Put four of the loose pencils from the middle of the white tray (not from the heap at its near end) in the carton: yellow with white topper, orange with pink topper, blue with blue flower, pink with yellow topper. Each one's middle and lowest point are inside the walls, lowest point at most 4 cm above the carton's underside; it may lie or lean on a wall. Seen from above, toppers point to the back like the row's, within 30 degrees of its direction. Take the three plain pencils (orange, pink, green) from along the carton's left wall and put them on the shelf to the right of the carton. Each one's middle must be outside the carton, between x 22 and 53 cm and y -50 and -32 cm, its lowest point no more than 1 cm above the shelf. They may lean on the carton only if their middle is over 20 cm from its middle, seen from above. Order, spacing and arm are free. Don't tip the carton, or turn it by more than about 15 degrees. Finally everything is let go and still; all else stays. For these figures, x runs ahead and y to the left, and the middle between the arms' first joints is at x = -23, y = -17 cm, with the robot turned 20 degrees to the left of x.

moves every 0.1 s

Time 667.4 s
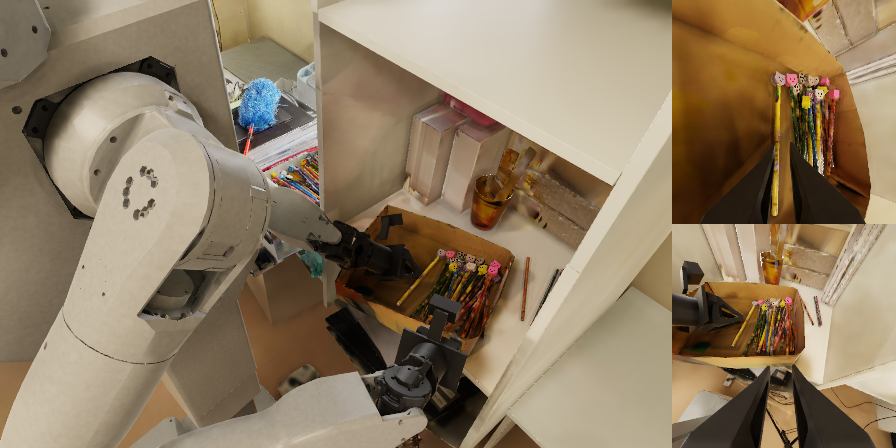C547 R550679352546551573587492451026e422658278 L546704402578561512559434453018e410669451

L500471504
L499463509
L497459510e499495509
L498473506e499498504
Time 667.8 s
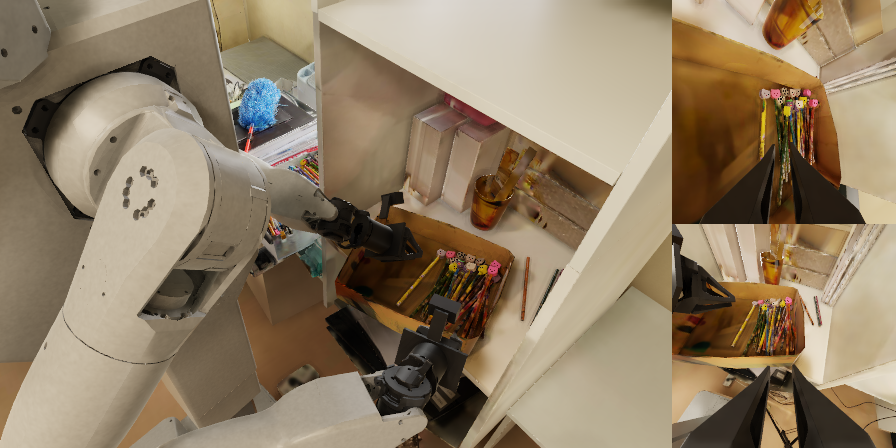C547 R550679352546551573587492451026e422658278 L546689405579560513558433453018e411667454

L500490502
L498502498
L498504499
hold
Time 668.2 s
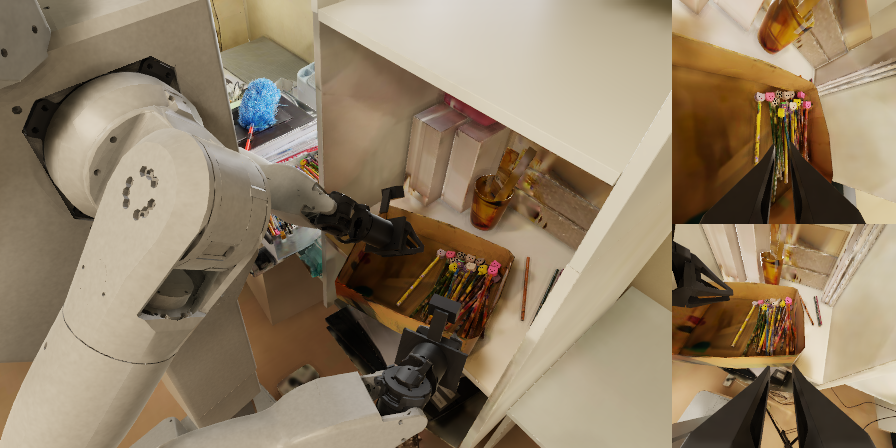C547 R550679352546551573587492451026e422658278 L545687405579560512558433453018e410666455

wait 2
L485499500504506500500
L470498499507512500500
L473499503506510500500
L474497506506509499500
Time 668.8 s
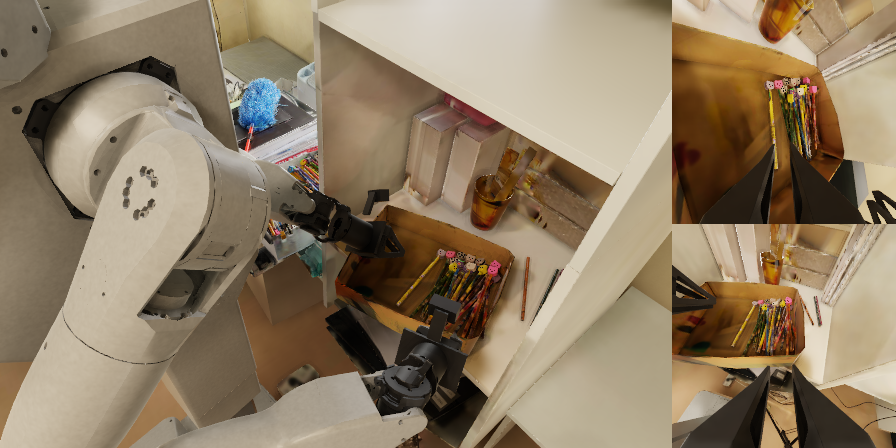C547 R550679352546551573587492451026e422658278 L535689404579561506552438442018e402664461

L472492503507513497500
L475494502506511498500
L471499507507510499500
L469498504508513498500
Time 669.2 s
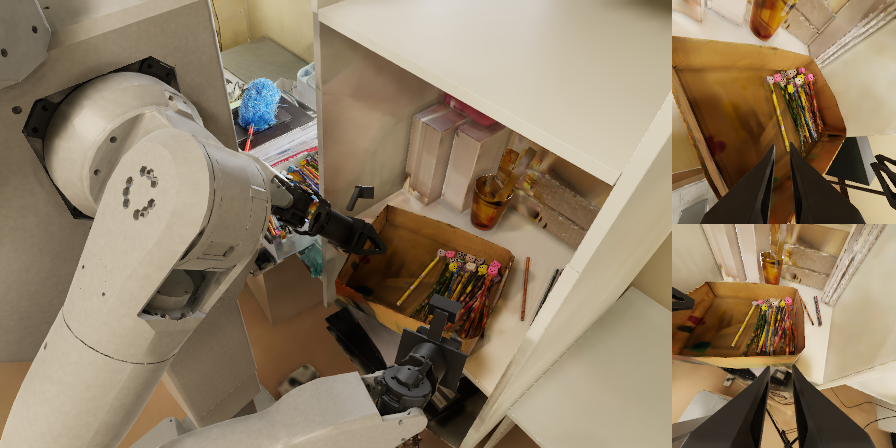C547 R550679352546551573587492451026e422658278 L525688404581558498540442429018e393659468

L474496504506511498500e472488514
L473498508506510498500e468488512
L469497505506512496500
L471502502505510498500
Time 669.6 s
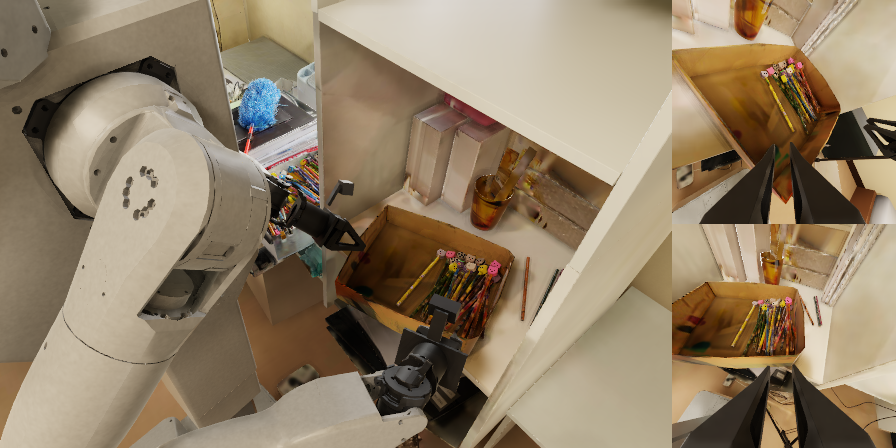C547 R550679352546551573587492451026e422658278 L514686405582555489525447419018e381653474

L470502508506510498500
L470498507507513496500
L474498511506510497500
L471501514506509498500
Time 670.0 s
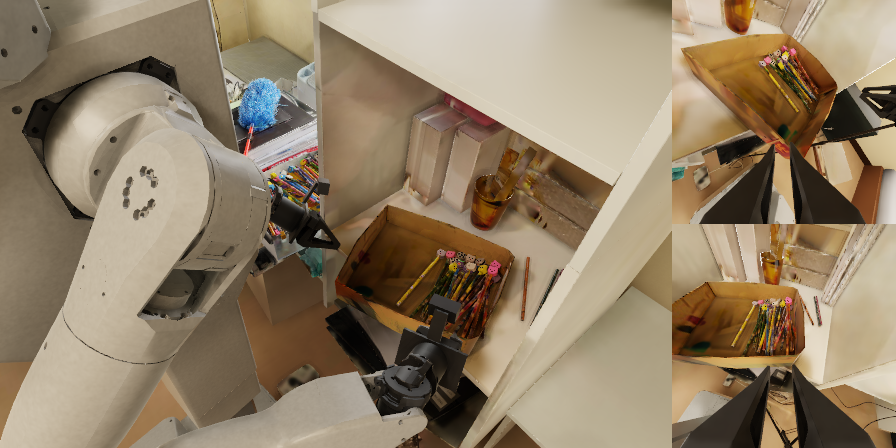C547 R550679352546551573587492451026e422658278 L502687408582554481510453412018e369644480

L470501512507511497500e465477508
L471501512506510497500e466478506
L470506520506509498500
L471507522507510498500
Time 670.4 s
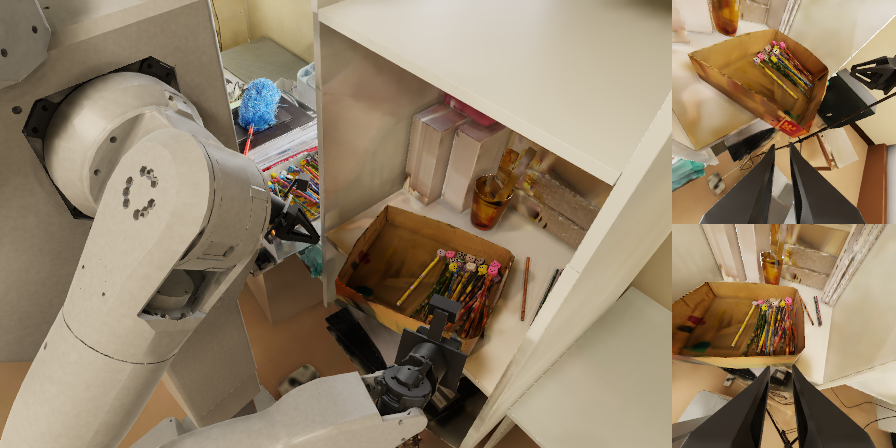C547 R550679352546551573587492451026e422658278 L491688411581552472494460408018e358636482

L470509525508510499500
L483504521505505499500e477483501
L488504524506506499500e482486500
L487508525506509499500
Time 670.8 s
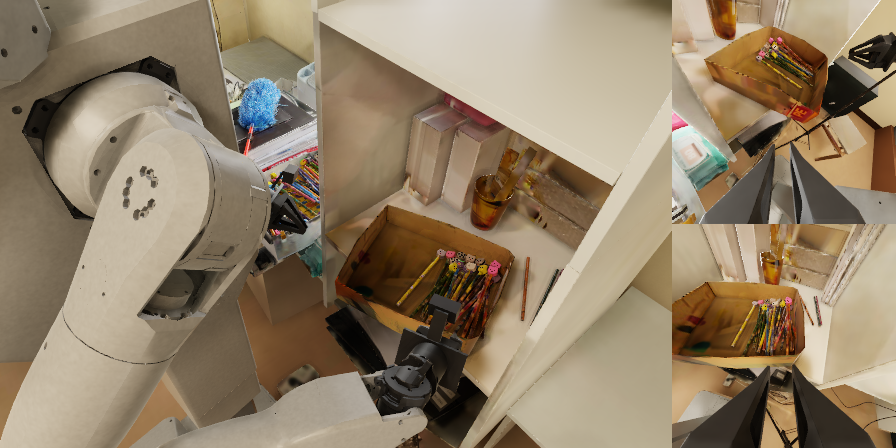C547 R550679352546551573587492451026e422658278 L485689419579552467481468407018e349627484

L483513527507511501500
L493512541509508501500
L502508540509509501500
L506508540508510501500
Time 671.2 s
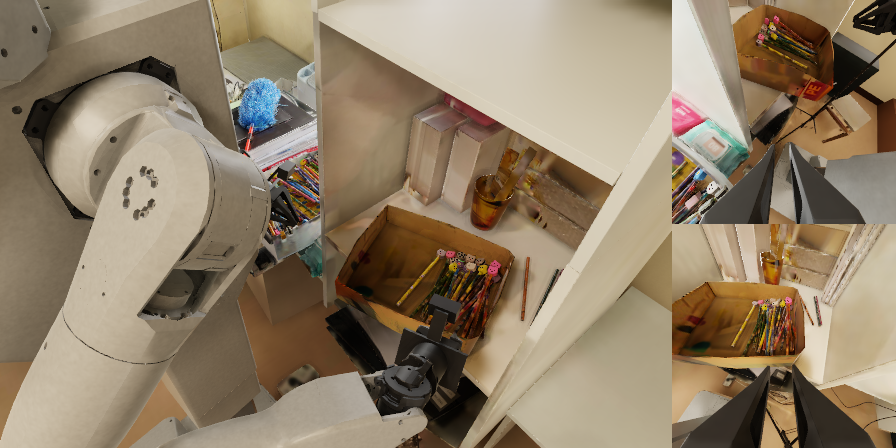C547 R550679352546551573587492451026e422658278 L480694431572557461469477408018e347621486

L505504526505506500500
L507504527505506500500
L506507530506509501500
L508509535507511502500e510501505
